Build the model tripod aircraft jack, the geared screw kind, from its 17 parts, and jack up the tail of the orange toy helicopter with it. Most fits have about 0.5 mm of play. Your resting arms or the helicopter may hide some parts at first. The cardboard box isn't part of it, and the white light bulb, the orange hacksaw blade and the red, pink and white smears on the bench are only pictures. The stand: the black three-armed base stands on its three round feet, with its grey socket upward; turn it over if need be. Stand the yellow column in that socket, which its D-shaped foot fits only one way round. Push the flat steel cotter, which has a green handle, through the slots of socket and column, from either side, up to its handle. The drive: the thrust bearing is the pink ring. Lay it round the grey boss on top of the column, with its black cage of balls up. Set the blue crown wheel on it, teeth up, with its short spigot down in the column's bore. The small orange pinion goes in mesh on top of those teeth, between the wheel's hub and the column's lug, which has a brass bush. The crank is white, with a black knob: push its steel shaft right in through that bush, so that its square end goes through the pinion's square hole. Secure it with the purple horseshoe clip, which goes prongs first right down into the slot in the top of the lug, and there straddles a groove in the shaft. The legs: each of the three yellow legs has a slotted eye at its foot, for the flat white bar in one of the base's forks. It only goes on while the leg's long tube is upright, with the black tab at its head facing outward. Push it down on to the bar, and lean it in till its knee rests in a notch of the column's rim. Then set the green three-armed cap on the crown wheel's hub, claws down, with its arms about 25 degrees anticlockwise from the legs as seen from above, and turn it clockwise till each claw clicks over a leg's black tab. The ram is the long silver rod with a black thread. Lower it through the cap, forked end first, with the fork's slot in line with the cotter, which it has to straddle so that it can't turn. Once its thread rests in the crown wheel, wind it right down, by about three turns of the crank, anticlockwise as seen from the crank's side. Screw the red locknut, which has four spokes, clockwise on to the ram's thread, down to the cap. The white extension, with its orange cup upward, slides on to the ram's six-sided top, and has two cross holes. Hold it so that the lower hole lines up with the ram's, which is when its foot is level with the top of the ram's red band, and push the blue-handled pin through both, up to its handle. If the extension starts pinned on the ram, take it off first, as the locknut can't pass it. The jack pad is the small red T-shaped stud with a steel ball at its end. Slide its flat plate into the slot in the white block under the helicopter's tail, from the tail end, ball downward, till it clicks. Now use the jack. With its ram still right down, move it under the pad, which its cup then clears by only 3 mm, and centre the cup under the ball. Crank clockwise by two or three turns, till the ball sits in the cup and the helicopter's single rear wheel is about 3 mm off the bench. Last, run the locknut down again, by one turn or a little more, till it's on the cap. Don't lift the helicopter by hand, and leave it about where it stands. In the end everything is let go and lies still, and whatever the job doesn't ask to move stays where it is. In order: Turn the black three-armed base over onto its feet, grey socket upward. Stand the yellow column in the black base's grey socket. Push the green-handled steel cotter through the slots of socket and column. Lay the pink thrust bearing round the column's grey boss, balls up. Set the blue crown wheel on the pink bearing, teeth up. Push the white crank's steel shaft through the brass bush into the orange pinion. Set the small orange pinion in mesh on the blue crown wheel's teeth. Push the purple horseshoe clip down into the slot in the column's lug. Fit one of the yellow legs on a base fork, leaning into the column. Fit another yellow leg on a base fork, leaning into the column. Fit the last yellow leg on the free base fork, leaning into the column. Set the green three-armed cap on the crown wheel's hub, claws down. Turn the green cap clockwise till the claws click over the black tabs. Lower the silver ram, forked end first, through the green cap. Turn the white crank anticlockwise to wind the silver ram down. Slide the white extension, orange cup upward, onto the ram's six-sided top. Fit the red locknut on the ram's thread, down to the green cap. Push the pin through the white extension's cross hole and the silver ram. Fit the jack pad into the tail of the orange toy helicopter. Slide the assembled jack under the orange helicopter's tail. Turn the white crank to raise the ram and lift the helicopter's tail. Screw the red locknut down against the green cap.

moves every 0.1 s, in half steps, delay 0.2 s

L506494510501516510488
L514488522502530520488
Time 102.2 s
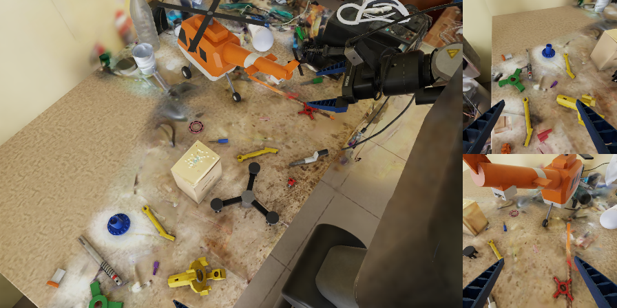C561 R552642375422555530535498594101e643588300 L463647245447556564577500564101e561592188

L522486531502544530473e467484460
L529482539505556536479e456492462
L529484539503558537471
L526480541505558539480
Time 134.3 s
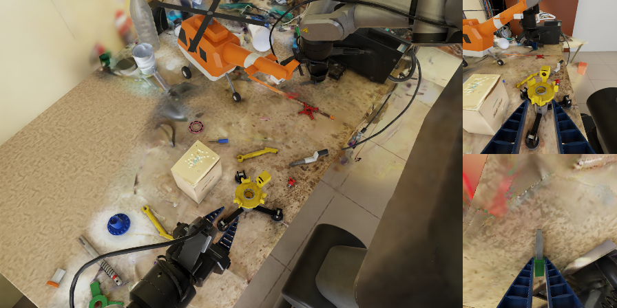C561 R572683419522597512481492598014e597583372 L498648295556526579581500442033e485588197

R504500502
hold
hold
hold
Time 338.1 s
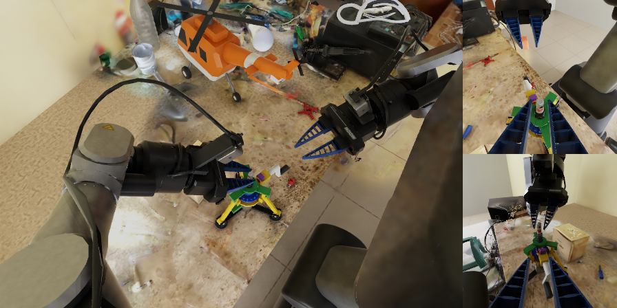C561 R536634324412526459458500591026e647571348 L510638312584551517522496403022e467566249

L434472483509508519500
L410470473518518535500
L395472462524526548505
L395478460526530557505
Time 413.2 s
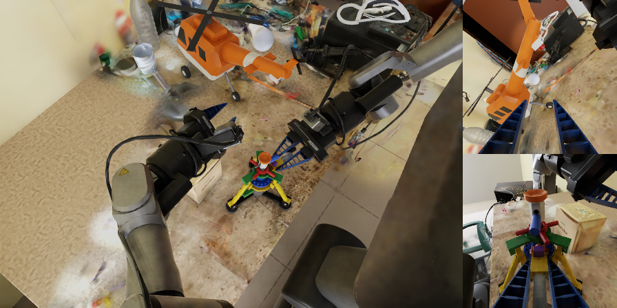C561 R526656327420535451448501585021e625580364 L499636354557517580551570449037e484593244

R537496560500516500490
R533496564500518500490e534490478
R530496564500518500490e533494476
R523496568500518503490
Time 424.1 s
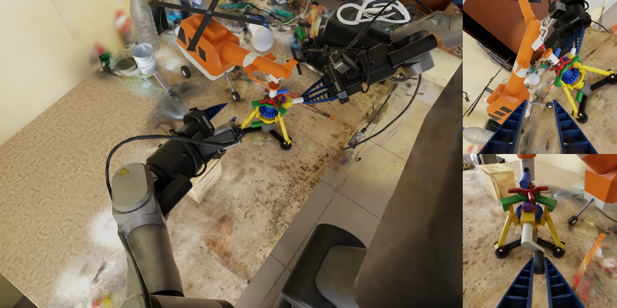C561 R551662381415551486480494598014e635571363 L499636354557517580551570449037e484593244

R506510468
R508500464
R506490465
R506480468
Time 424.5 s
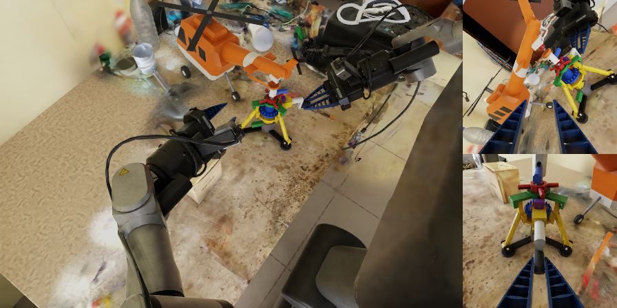C561 R552663377415551486480494598014e637571361 L499636354557517580551570449037e484593244

R505472472
R503466482
R502462490
R499462501
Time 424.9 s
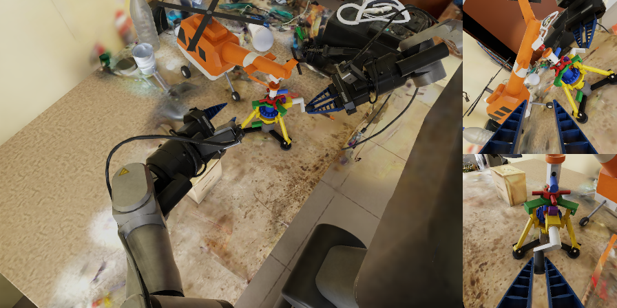C561 R553659371415551486480495598014e641567359 L499636354557517580551570449037e484593244

R497462508
R495468518
R493472525
R492482531
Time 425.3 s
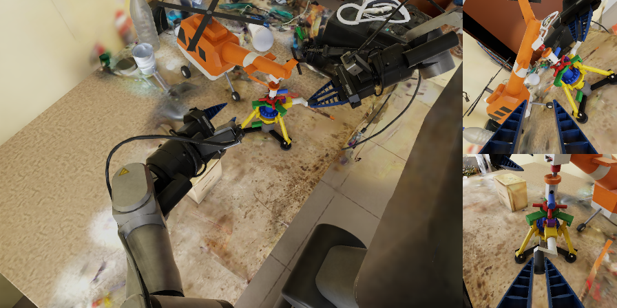C561 R553652372415551486480495598014e643561360 L499636354557517580551570449037e484593244

R492488536
R489498536
R489506536
R490516531
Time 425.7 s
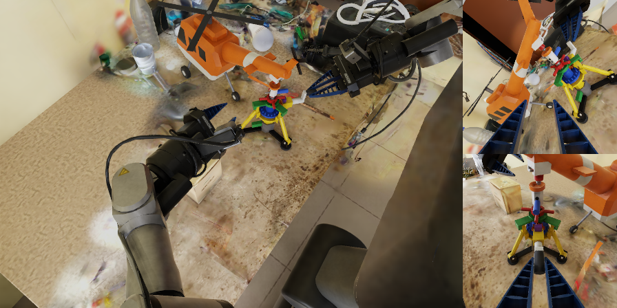C561 R552650378415551486481495598014e641559363 L499636354557517580551570449037e484593244

R490524528
R492530518
R494534511
R496534498
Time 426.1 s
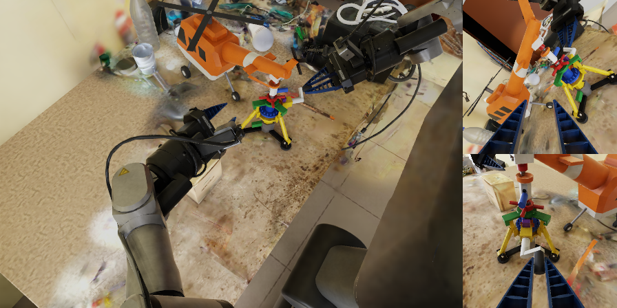C561 R551654383415551486480495598014e637564364 L499636354557517580551570449037e484593244

R498534491e495538483
R500528482e501532480
R501522477
R506514471
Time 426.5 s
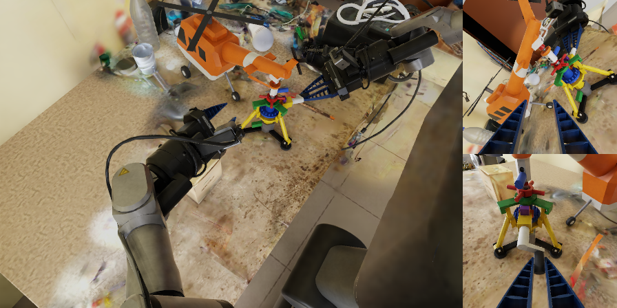C561 R551661382415551485480495598014e636570363 L499636354557517580551570449037e484593244

R506510465
R506498465
R506490465
R506478468
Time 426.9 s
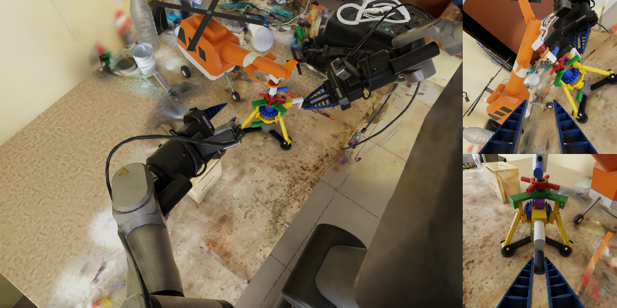C561 R552663377415551486480494598014e638572360 L499636354557517580551570449037e484593244

R505472472
R503466482
R502462490
R499462501
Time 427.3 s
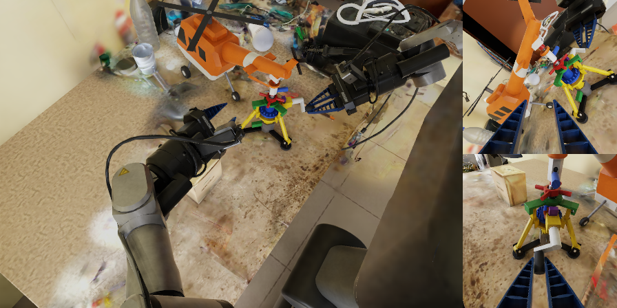C561 R553659371415551486481495598014e642568358 L499636354557517580551570449037e484593244

R497464508
R495468518
R494472524
R492480531
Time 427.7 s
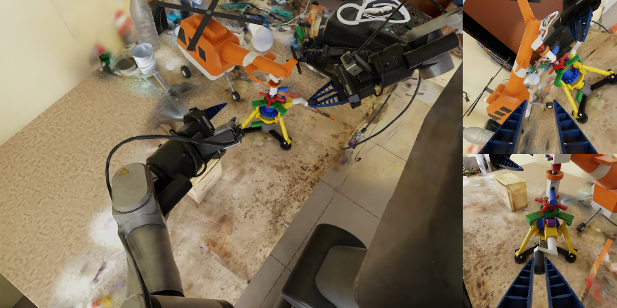C561 R553652372415551486480495598014e643562359 L499636354557517580551570449037e484593244

R492488534
R489498536
R489506536
R489516533
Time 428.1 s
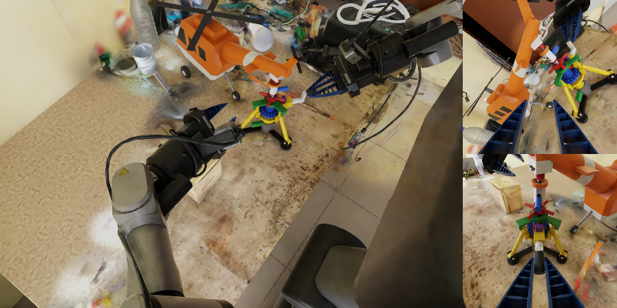C561 R552650378415551486480495598014e642560362 L499636354557517580551570449037e484593244

R490524528e484538500
R492530518e485542495
R494534511
R497534500
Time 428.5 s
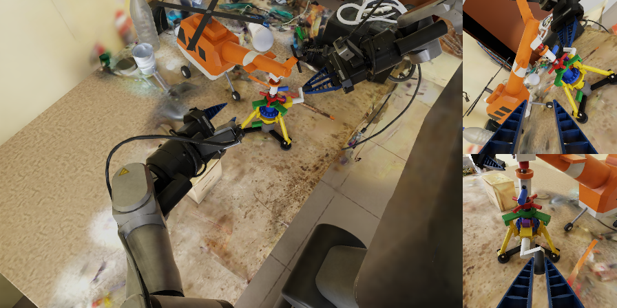C561 R551653383415551485480495598014e638565363 L499636354557517580551570449037e484593244

R498534491
R500530482
R503524476
R505516469
